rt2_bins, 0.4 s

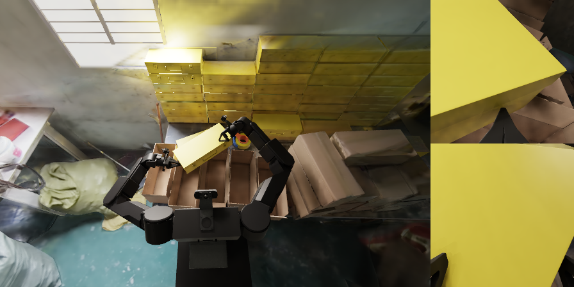R 546 -102 324, 1 62 -79, 78 -49 -38, 100. L 385 183 266, -9 -96 -25, -93 0 36, 0. Camera -148 -44 1335, 54 0 -84, -3 -100 -2

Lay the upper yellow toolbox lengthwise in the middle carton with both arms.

0 119 120 127 127 126 150 1 98 107 125 115 111 133 255
